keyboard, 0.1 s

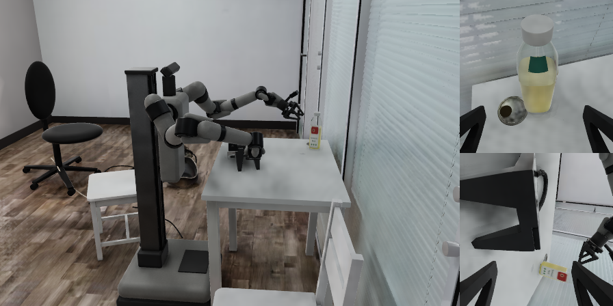R 103 613 1747, 1 40 92, 0 -92 40, 69. L 383 569 2146, 82 47 -32, -36 1 -93, 90. Base. Camera 740, 0 34 94, 100 0 0

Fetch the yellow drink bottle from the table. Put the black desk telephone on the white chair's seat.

R> a4 f4 w14 q3 z2 L> d11 f9 s3 j1 x1
